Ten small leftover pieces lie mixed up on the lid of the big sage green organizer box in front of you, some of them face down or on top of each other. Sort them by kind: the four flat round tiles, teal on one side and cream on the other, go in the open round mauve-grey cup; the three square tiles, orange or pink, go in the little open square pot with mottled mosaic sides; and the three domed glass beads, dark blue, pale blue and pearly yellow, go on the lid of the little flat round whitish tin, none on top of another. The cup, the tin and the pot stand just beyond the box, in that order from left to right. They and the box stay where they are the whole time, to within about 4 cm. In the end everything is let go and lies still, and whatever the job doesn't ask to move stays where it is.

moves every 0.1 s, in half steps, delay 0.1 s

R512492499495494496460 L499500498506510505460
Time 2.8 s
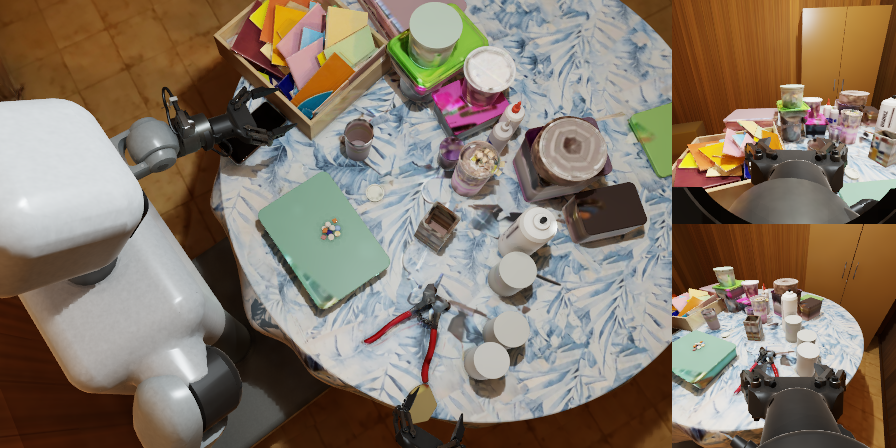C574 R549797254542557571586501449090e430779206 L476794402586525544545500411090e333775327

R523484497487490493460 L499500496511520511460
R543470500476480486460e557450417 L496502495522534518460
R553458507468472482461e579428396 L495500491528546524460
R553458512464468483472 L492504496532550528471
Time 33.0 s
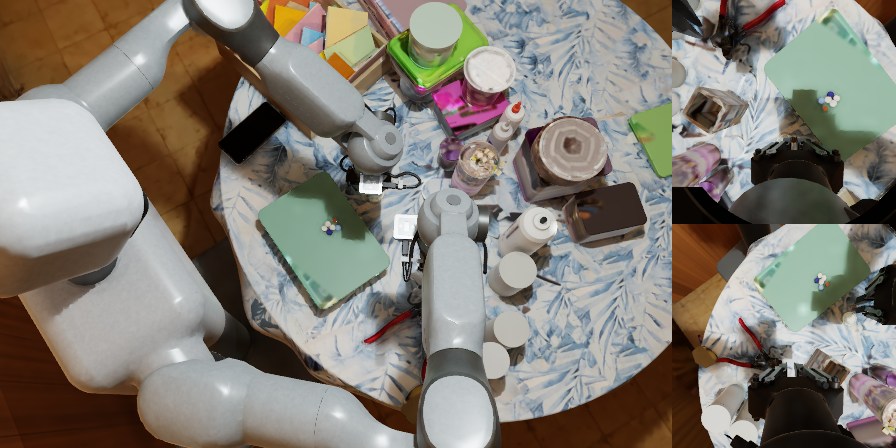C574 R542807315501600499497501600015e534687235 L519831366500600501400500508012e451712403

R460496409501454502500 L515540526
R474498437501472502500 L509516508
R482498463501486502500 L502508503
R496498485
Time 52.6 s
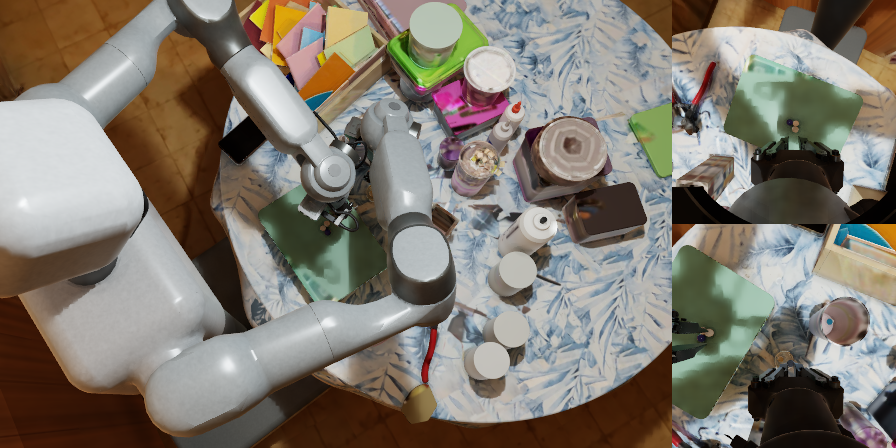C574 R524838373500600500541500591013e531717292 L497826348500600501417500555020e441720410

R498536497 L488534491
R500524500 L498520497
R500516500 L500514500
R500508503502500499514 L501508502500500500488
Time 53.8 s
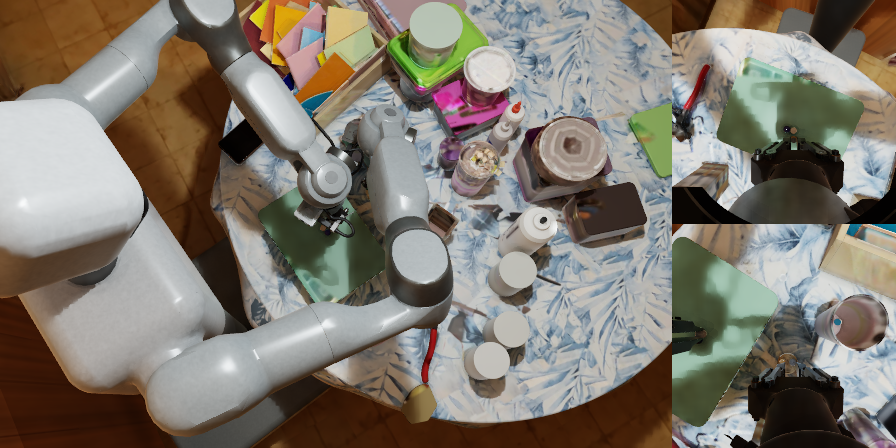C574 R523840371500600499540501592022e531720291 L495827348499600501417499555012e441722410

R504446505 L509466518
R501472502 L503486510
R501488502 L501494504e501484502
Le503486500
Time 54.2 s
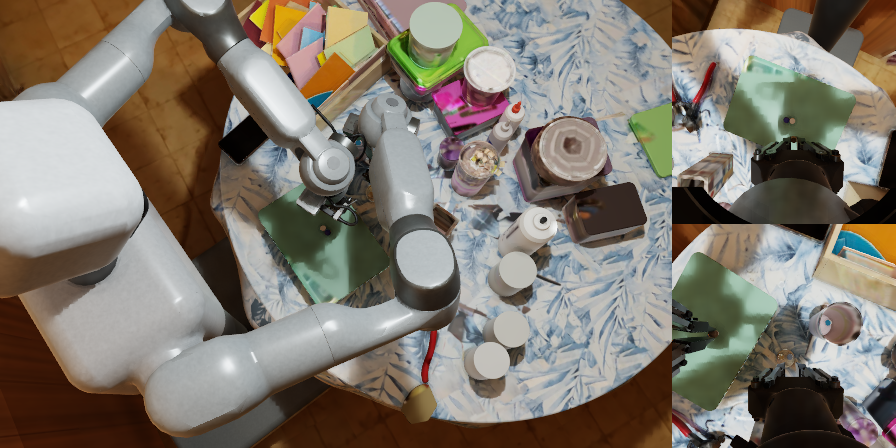C574 R523832372500600500540500592022e532715290 L496822350499600500417499555012e439718412

hold
hold
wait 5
L483496518
L469492535
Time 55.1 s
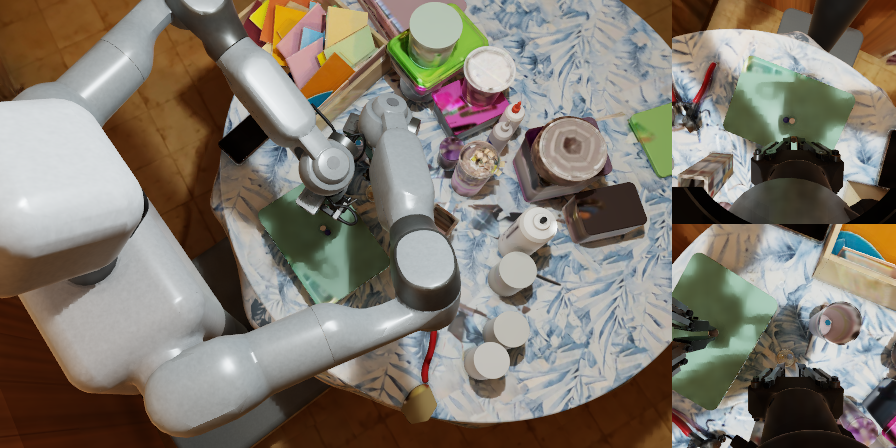C574 R523831372500600500540500592022e532715290 L495821351500600500417499555012e438716413

L445488573500498500500
L430484592502496499500
R501492479 L437482615502494499500
R503484455501498502500 L451482614
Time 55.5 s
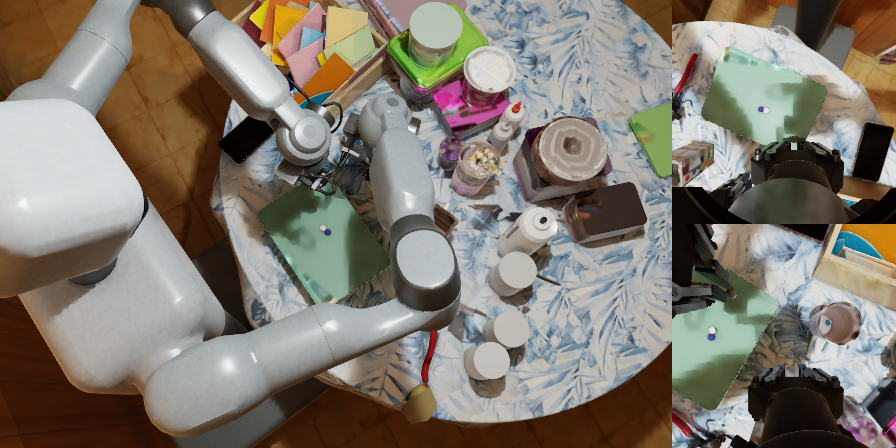C574 R523831371500600500540500592022e533714288 L485819366500600501416499554012e424712420

R496474417501496502500 L504486619500494500500
R486470387500494500500 L544490612500494500500
R453476384500494500500 L592492593502492499500
R427484397500494500500 L615494573502492499500
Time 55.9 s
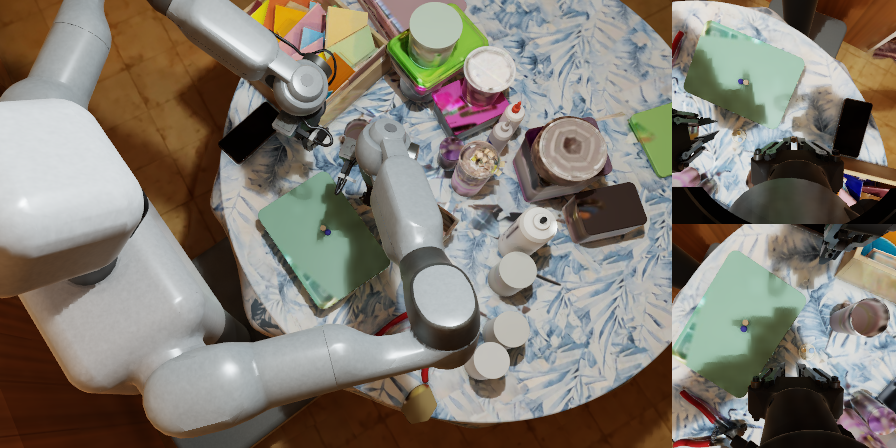C574 R520826355500600500537500593022e537710275 L487816388499600500415499552012e414709424

R404492428498492501500e505482468 L623498544502494499500
R398496453500492500500e498488501 L613502539502492499500
R424498478500494500500 L578502523
R450502488498494501500 L543500517
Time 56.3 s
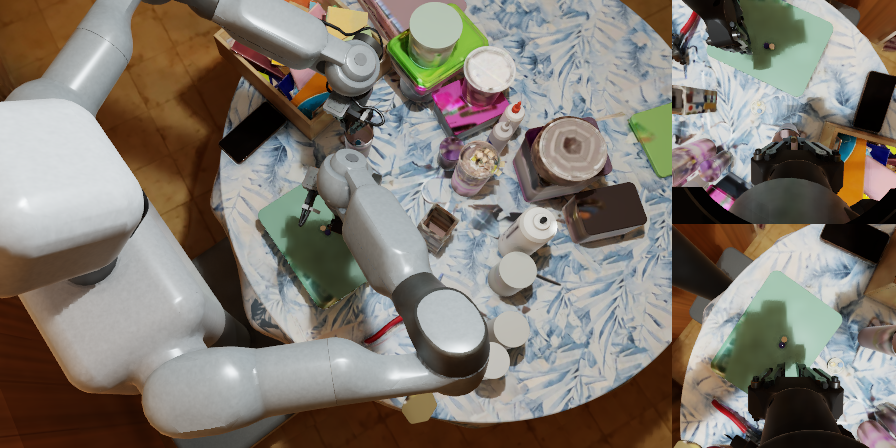C574 R502824342499600500535500594022e539706268 L509816395500600501413500550012e428710419

R486500498 L515502509
L504502502
hold
hold
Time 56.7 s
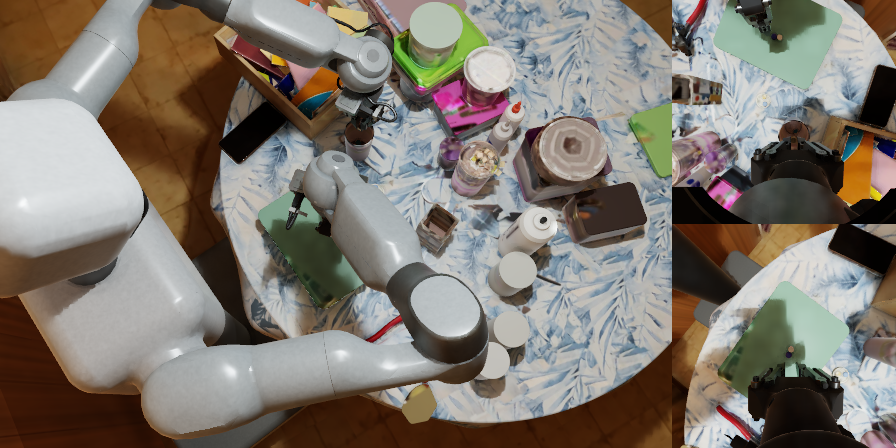C574 R498824341499600500533500594022e538702272 L513816397500600501413500549012e431711417

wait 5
R493520501500504500500 L500524500
R484540502502508499500 L500548500
R489542499e483474553 L497572500
R496532498498502497500 L498580501
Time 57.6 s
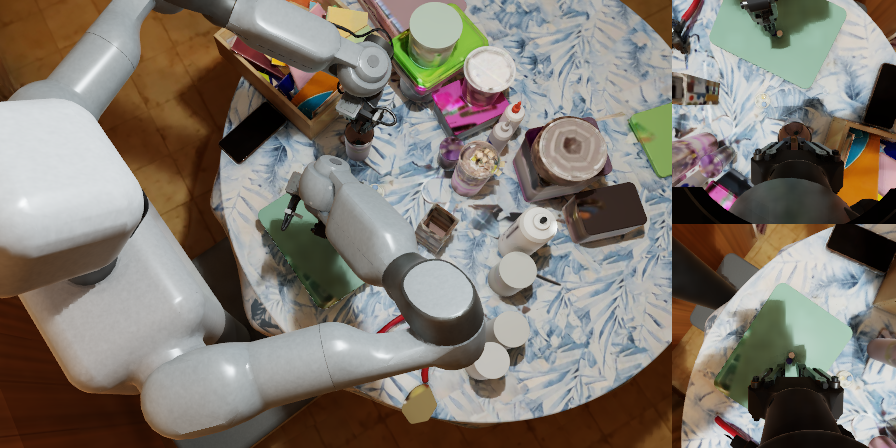C574 R496829342499600501536500593022e536700277 L513822397501600500412500548012e432714416

R501520502 L497570502
R498516501e490486523 L497558502
R499510498498500501487e487474525 L500532503500500500514
R504502499499498498487 L498516501501500502507
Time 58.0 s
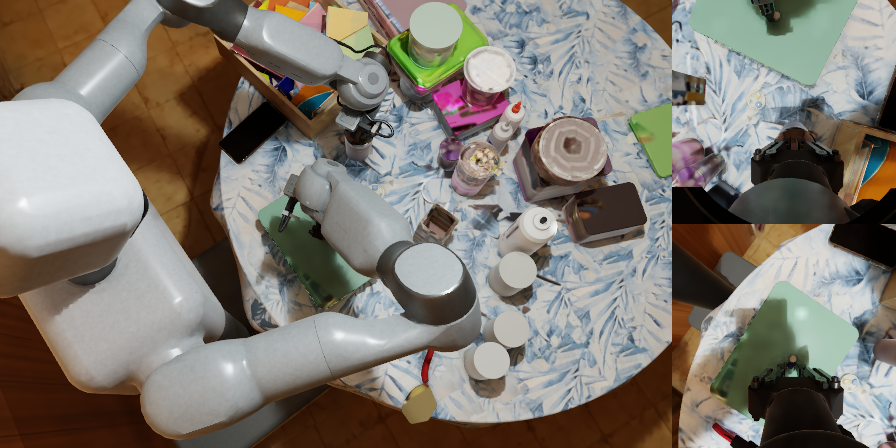C574 R495833342499600500537501593019e534697282 L512835396500600500412500548015e434720415

R506502501502498499491 L502500503
R504500502e489474516 L501496502
R504490502e485462519 L500476503
R506480501 L501456502
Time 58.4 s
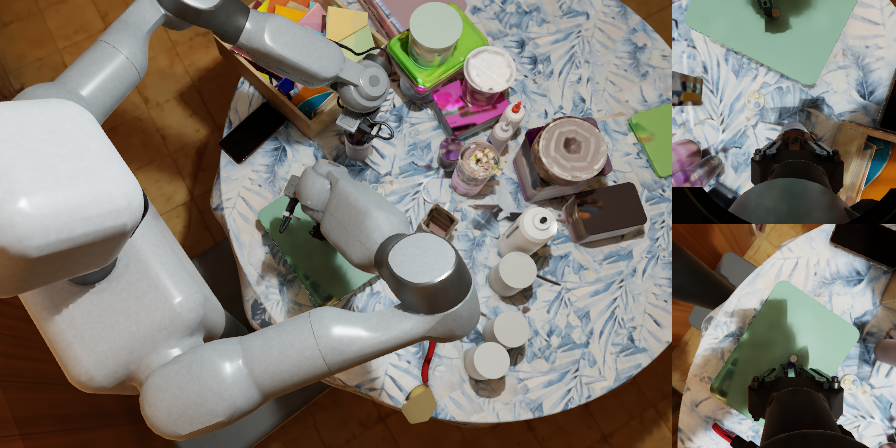C574 R495833342499600500537500593013e533693284 L512835397499600501412499548020e434720414

R506458508500500500505 L506434501e483476513
R510442513 L504424499e481472515
R514448522e478438504 L506426498
R516464521e477446510 L504432499
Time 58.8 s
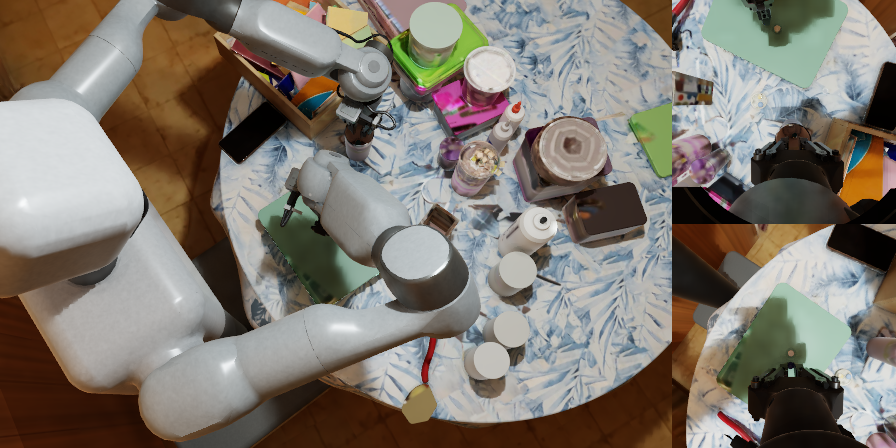C574 R497825343499600499536501593013e531686285 L512823397499600501412499548020e432716416

R516484511 L502462499
R506494505 L503486500
hold
hold
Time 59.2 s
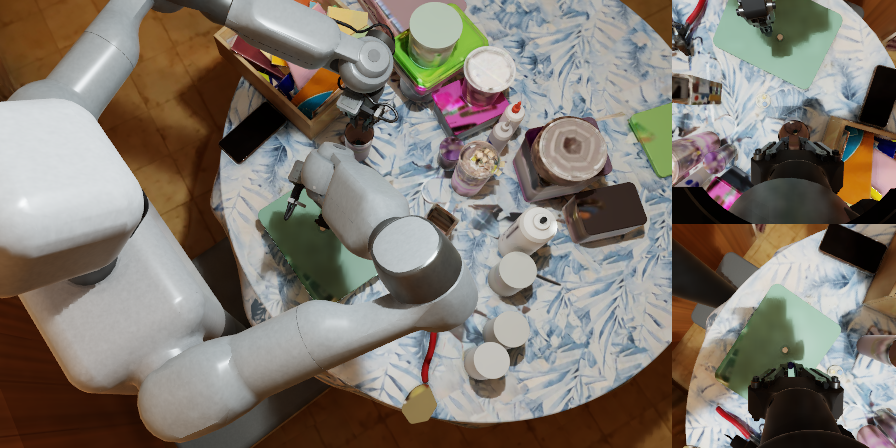C574 R499822345500600500536500593013e529681286 L513816397500600501412499548020e430712417

hold
R522498498 L474500495
R546498497 L448500492500504500500
R594504510502506499500 L409500477500508500500
R620508524502508499500 L384498461499510498500
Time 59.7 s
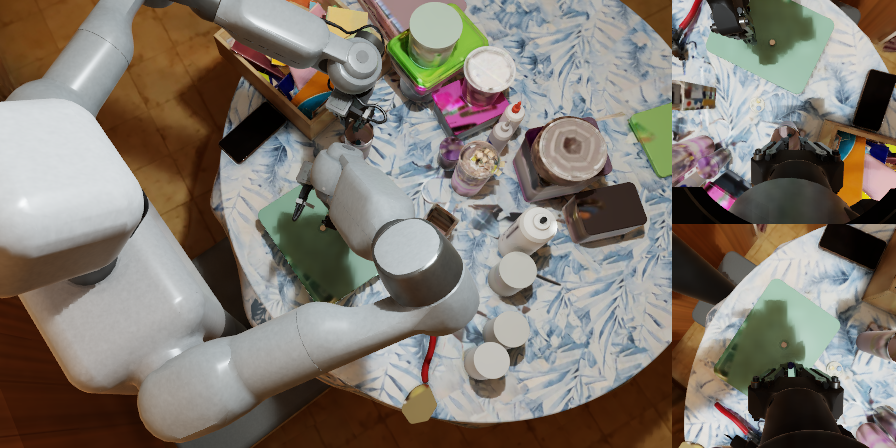C574 R506822345499600500536501593013e529681286 L503816396500600501413499549020e423712421

R617526556500508497500 L376502434498512501500
R590544580500506500500 L384504416498512501500
R551560592 L426508385500512500500
R527566590500504500500e495596562 L461514371500512500500
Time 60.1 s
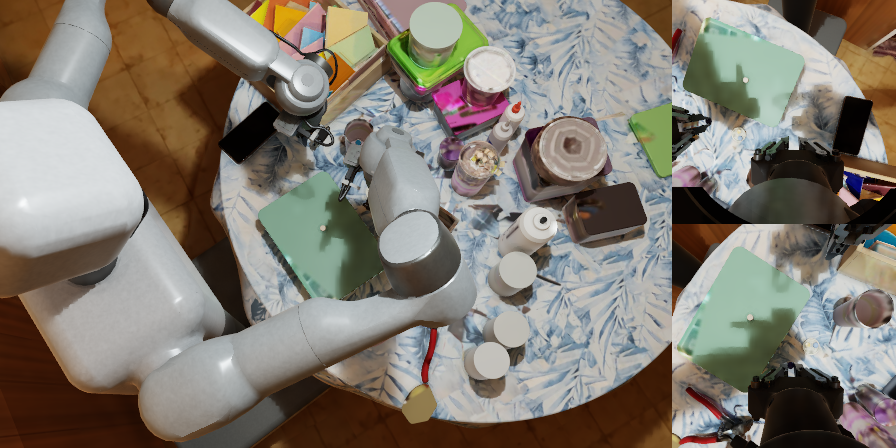C574 R526829358499600500540500592013e529688290 L482817381500600501416499554020e415712423

R505552565e499582538 L509520361497514500500
R493534541 L540524373498512501500
R495516516 L564524390500510500500
R496504508 L569524406500508500500
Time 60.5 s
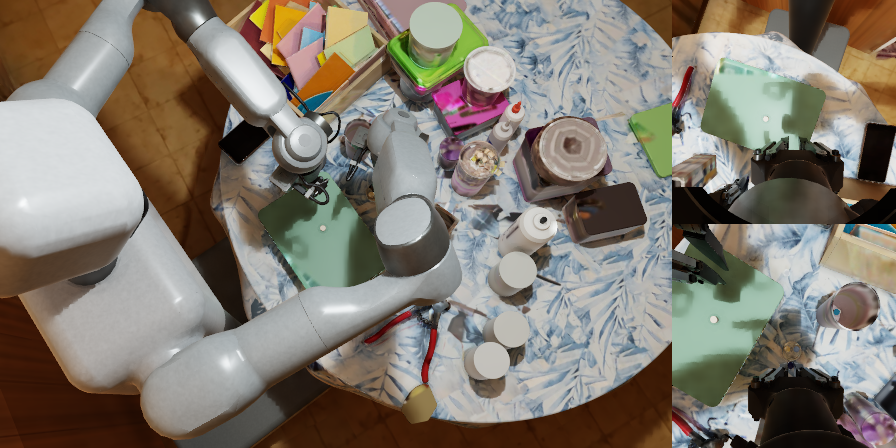C574 R527836367499600500541500591013e528699296 L488821355500600501421499561020e430716417

R497502502e510520487 L551518442
Re511524484 L532510470
R496502501 L515504493
L506502495
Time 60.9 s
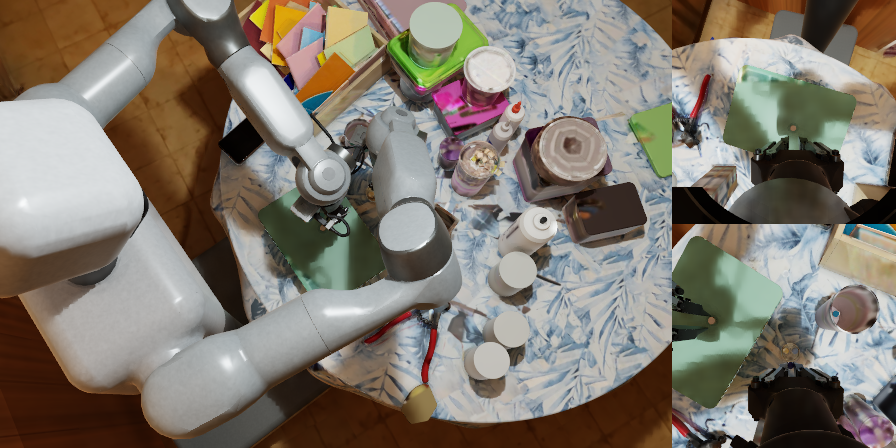C574 R526836368499600500541500591013e529701296 L495824347500600501422499563020e441719410

hold
Le503490500
Le503490500
L502498503
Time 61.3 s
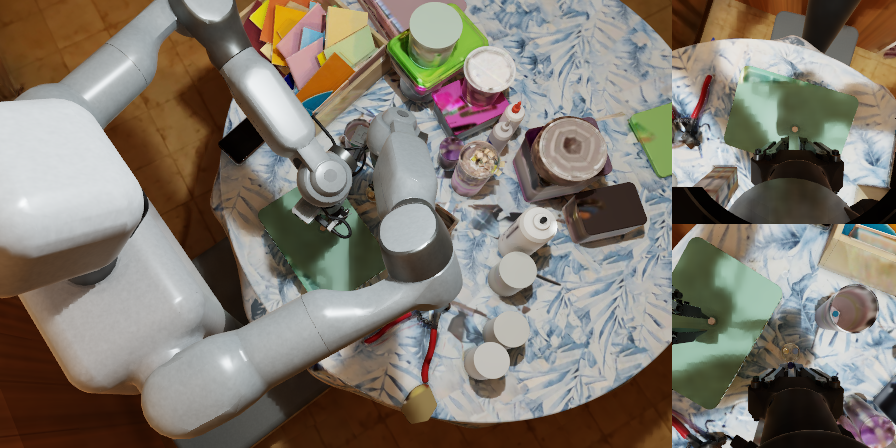C574 R526836368499600500541500591013e529702295 L495824346499600501422499562020e442719410

hold
hold
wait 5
R494520505 L489518493
R489540509499500498500 L482538486
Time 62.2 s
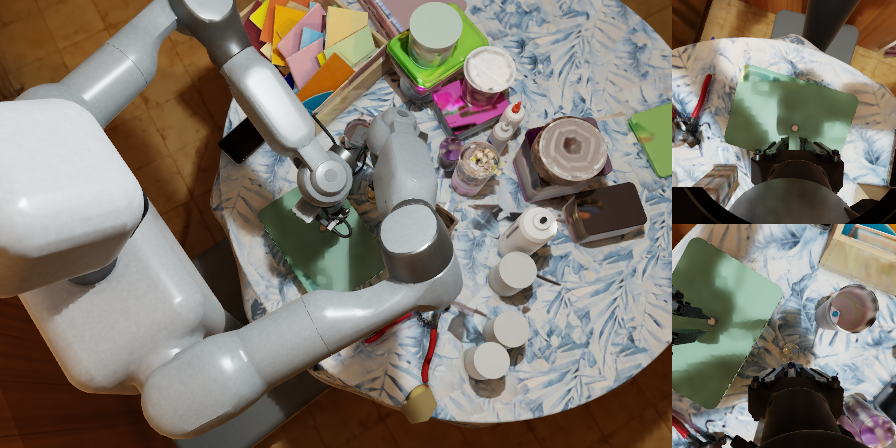C574 R526836368499600500541500591013e529703295 L495824346500600501422499562020e442719410

R488544507 L479542486
R491536502e500540503 L487534490
R500524500e505534494 L496522498
R496516501 L497516500
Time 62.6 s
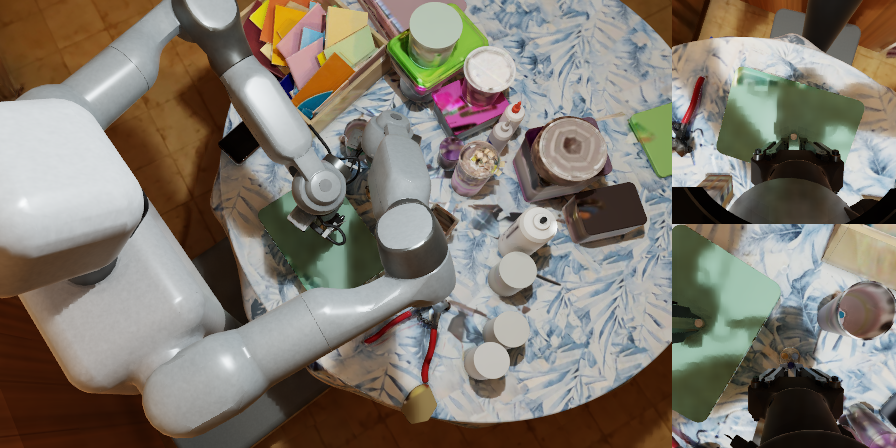C574 R525843369500600499541500591013e529708297 L493831345500600501422499562020e442722409

R498506501500502500514 L500508500500502500489
R500502500500500500507 L499506498500502500489
Re505512491 L500502497500500500492
Re504516489
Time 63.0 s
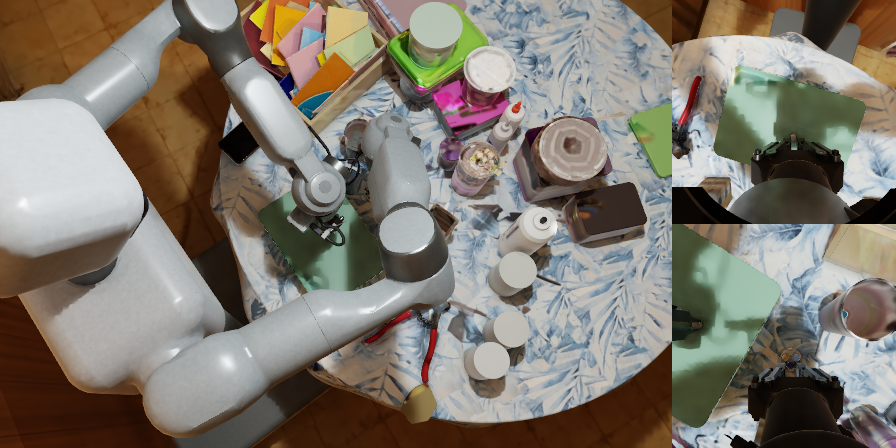C574 R525845368500600499541501591021e529711297 L492832345500600501422499563012e442723409

R498492501 L499492498
R498484501 L499482498
R501456502 L503456508499500498505
R501434502 L508440517
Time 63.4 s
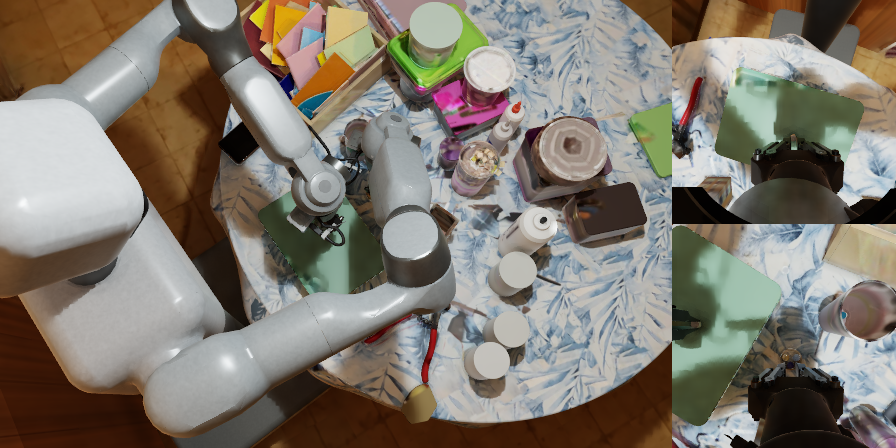C574 R525843368500600499541501591021e530711295 L492830345499600501422499563012e442722409

R505432506 L510448520
R504446505e508478478 L508466514
R501470502e508496484 L503486508
R500488503 L502494503
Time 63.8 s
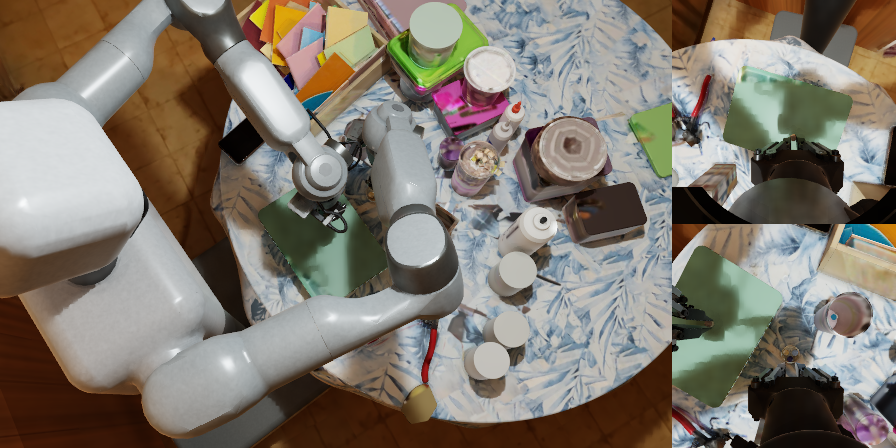C574 R525832368500600499541501591021e531705293 L494822348500600500422500562012e440717412

hold
hold
hold
hold
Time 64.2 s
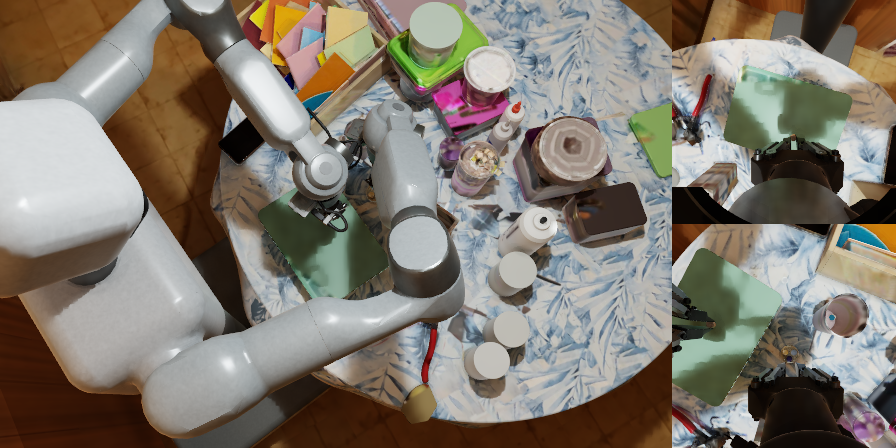C574 R525831369500600499541501591021e531705292 L494821348500600500422500563012e439717412

hold
hold
hold
R508484484500494500540 L486496518
R515466468500488500540 L475492537500498500500
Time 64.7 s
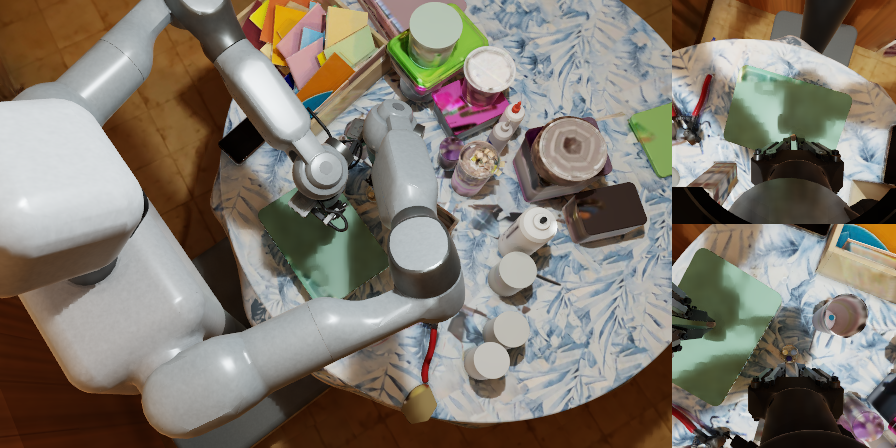C574 R524831368499600499539501592030e532703289 L493821349500600500422500563012e436716414

R534436436502478499540 L460488572501494502500
R544416410502468499540 L450484595500492500500
R550416388500468497528 L461484613502490499500
R548424382500468497516 L477484614502492499500
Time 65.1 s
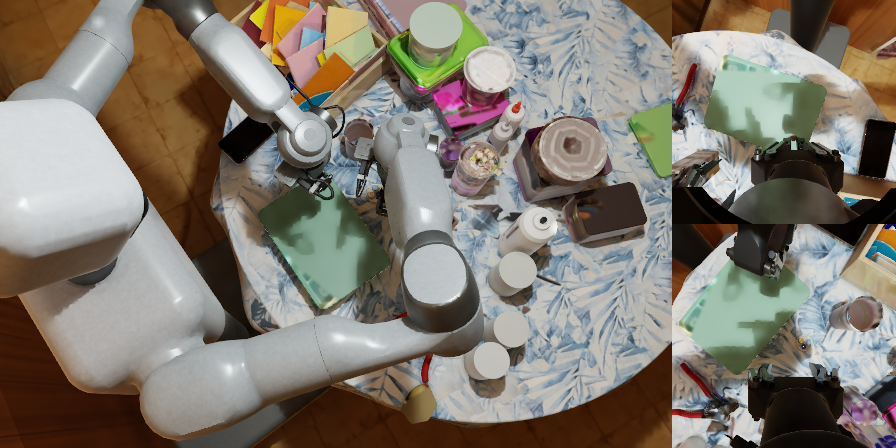C574 R529819355499600500522500598080e535694277 L486818365500600500419500559012e425713420

R536442371500468500500 L515488610500492500500
R534452367500470500500e500472353 L546492611500490500500
R523466360500470500500e493488348 L582494593502488499500
R515476362503470500500 L601496578502488499500
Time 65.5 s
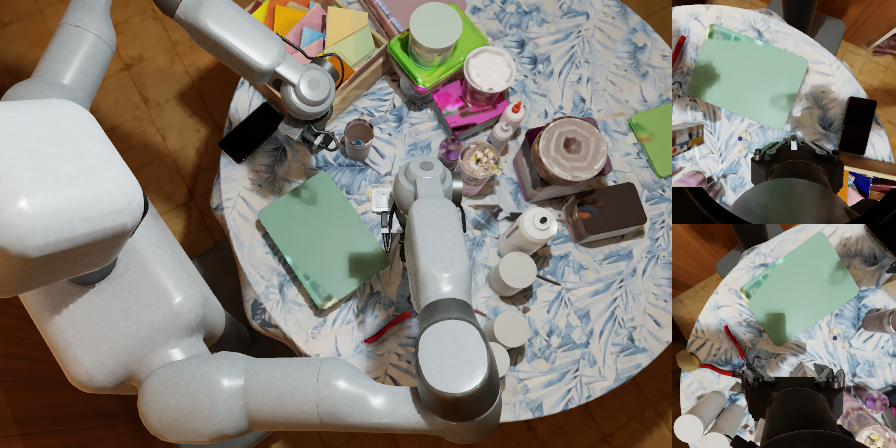C574 R536809330500600499496501600089e536685251 L489816386499600500416499555012e417710423

R504488368501472502500 L607498553502490499500
R497492376501474502500 L601502546502488499500
R495496415501482502500 L571504526500492500500
R495498451501492502500 L542504518
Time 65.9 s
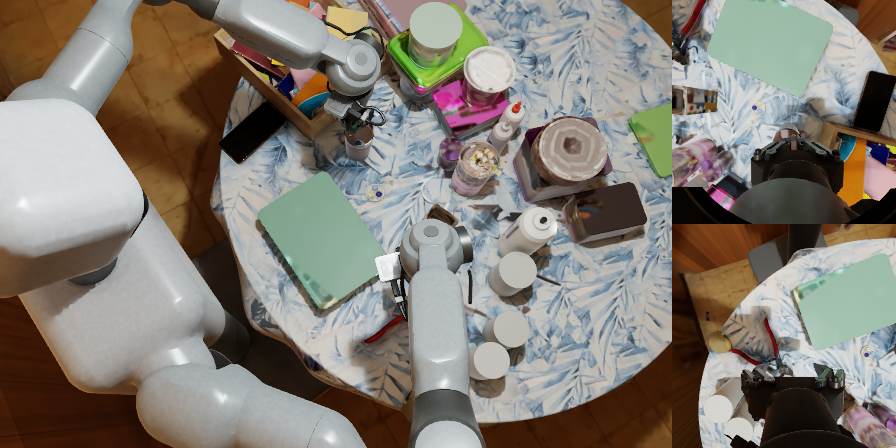C574 R536807305500600499475501597089e531685226 L509815395500600500413500550012e428711419

R499498483 L516504508
R499498493 L506502501
hold
hold
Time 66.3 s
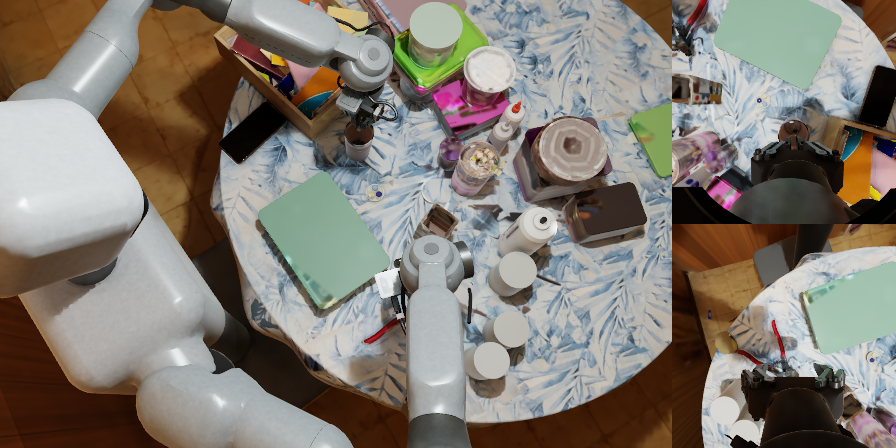C574 R536806301500600500472500596089e529687220 L513816397500600500412500548012e431712417

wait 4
L500526500
L500550500
L496572501
L497578502
L497570502
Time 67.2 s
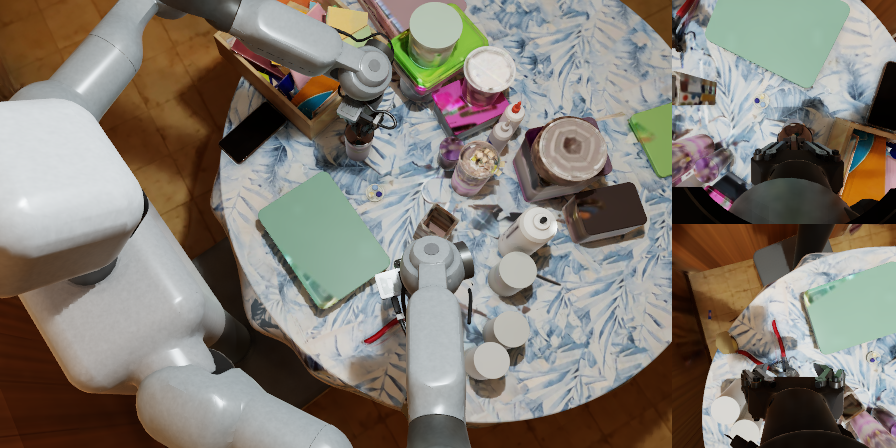C574 R536806301500600500472500596089e529687220 L513828396500600500412500548012e433717416

L497558502
L500532503502500499514
L500514503502500499508
L500500503500500500505
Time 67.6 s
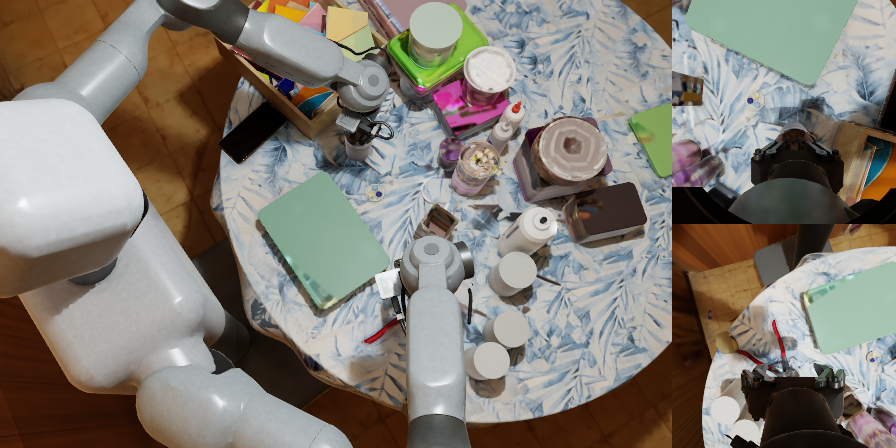C574 R536806301500600500472500596089e529687220 L513835397500600501412500548021e434721414

L500496503
L500476503
L501456502
L506434501
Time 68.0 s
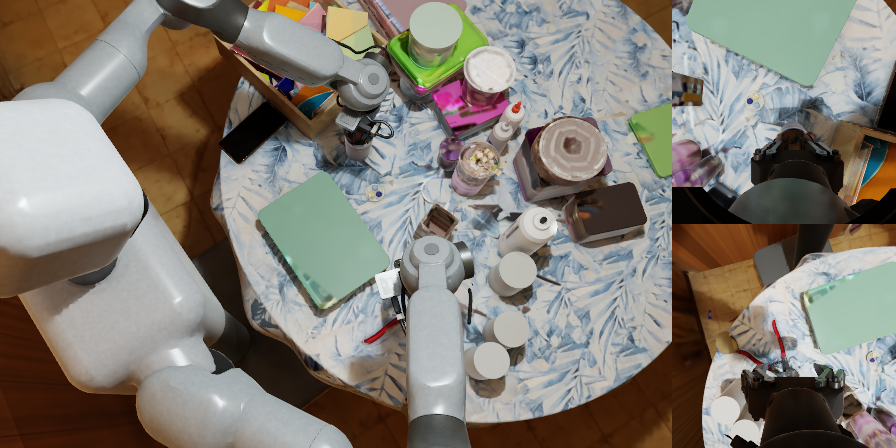C574 R536806301500600500472500596089e529687220 L512833397499600500412499548020e434720415

L503424500
L504424502e484470512
L504432502e486472508
L503462498
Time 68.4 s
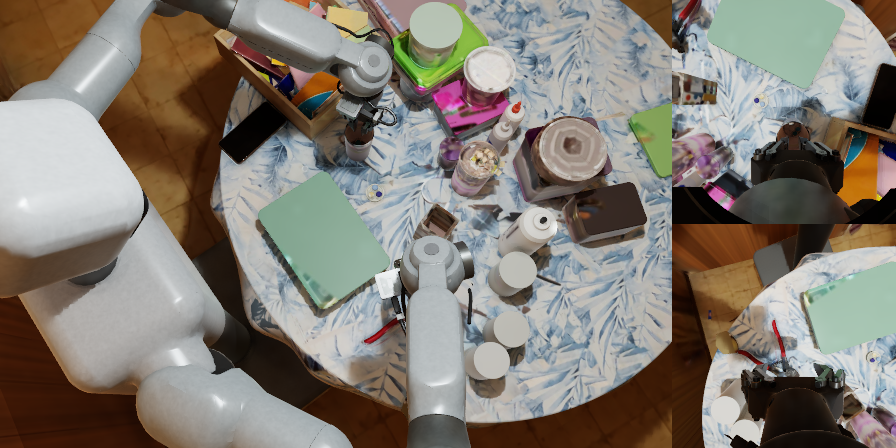C574 R536806301500600500472500596089e529687220 L513818397499600500412499548020e431714417

L503486500
hold
hold
L494490499500500500540
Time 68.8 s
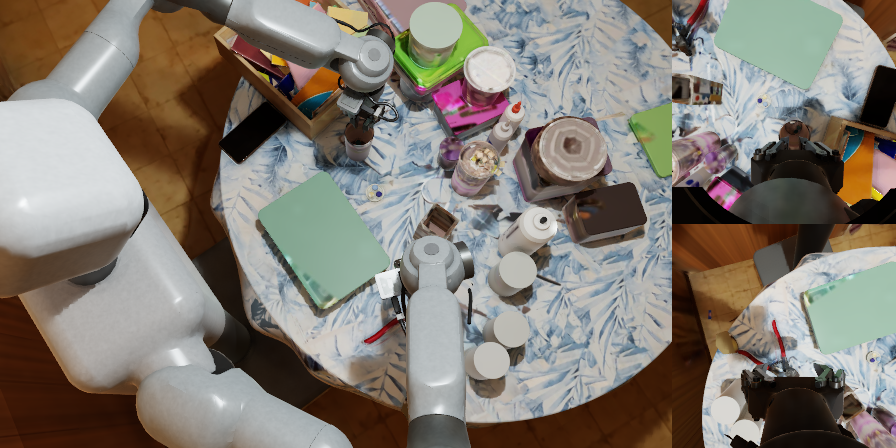C574 R536806301500600500472500596089e529687220 L513816397500600500412500548020e431712417

L493478498500500500540
L495468496502500499540
L496464495502500499539
L496472495500500500528e498468501
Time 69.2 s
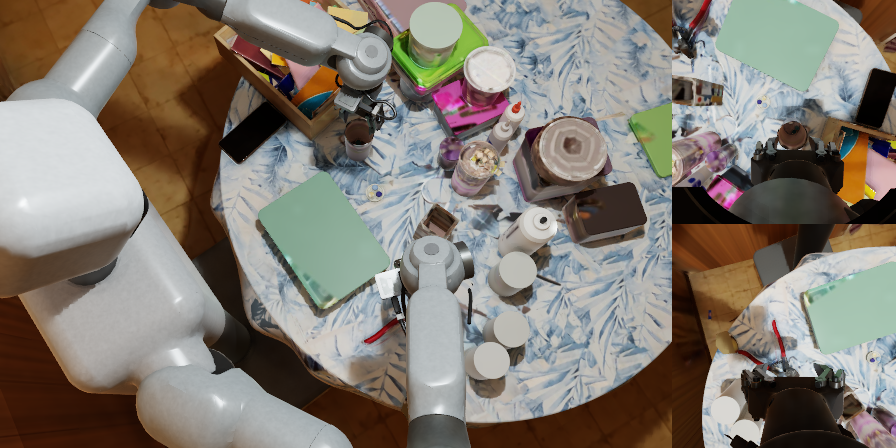C574 R536806301500600500472500596089e529687220 L511811396499600501412499548074e430710418

L499478498500500500515e500468500
L500488503
hold
hold
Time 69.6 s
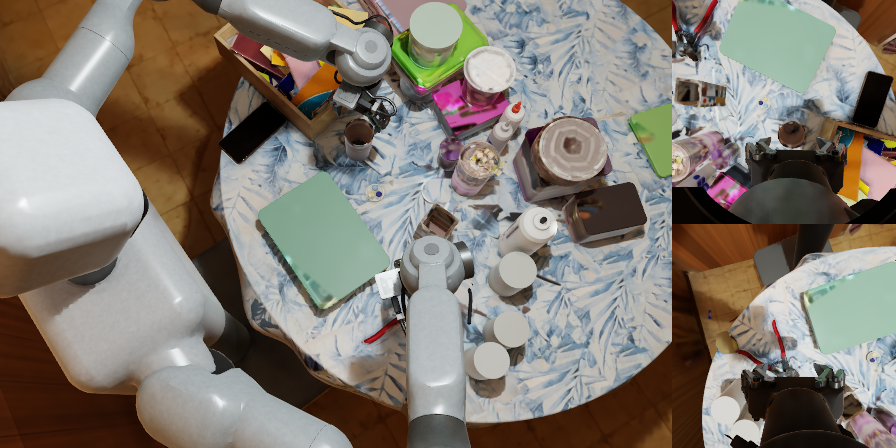C574 R536806301500600500472500596089e529687220 L511808396500600501412499548088e429706418

hold
hold
hold
hold
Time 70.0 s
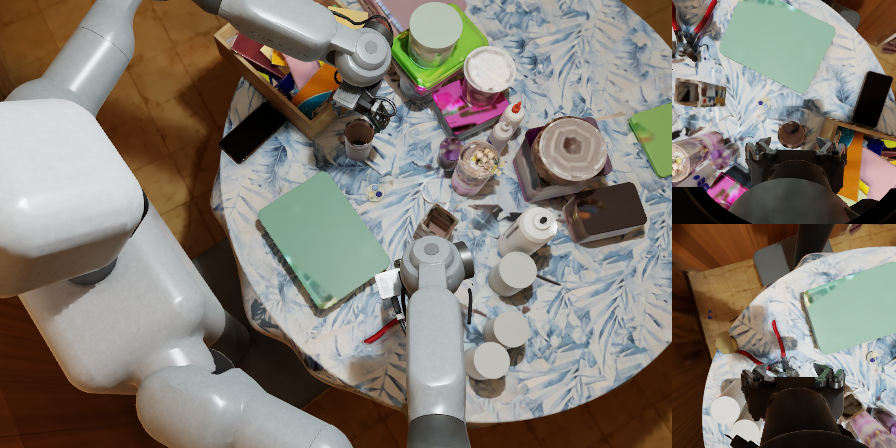C574 R536806301500600500472500596089e529687220 L511808396499600501412499548088e429706418

hold
hold
hold
hold
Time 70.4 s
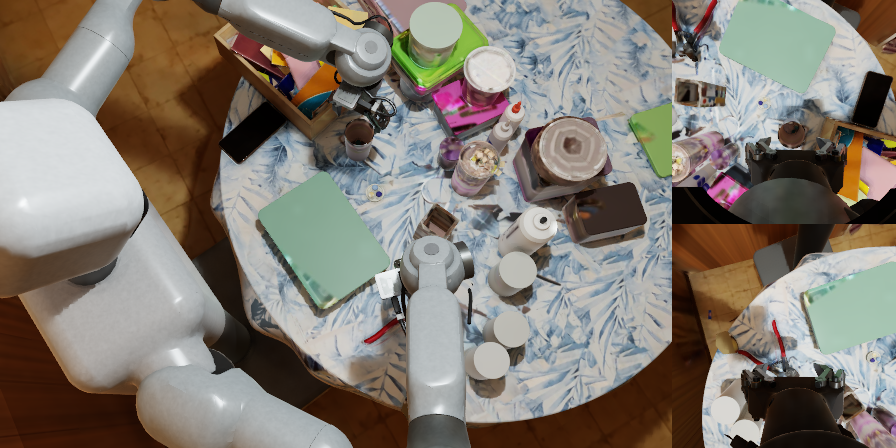C574 R536806301500600500472500596089e529687220 L511808396499600501412499548088e430706418

hold
hold
hold
hold
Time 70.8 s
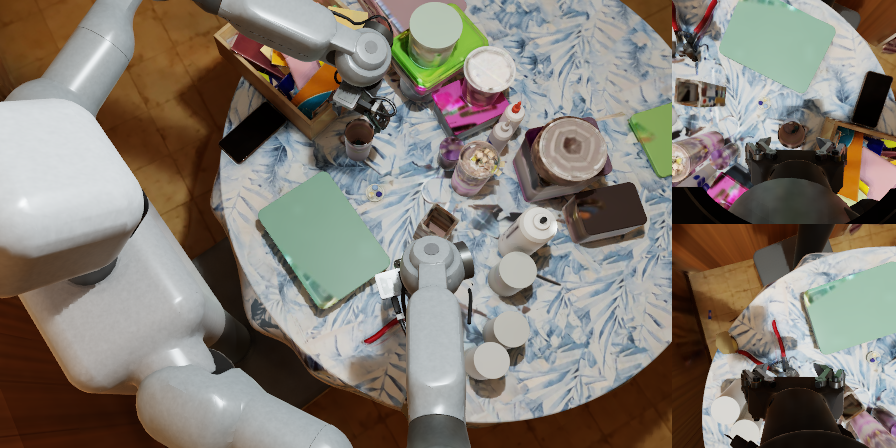C574 R536806301500600500472500596089e529687220 L511808396499600501412499548088e430706418

done
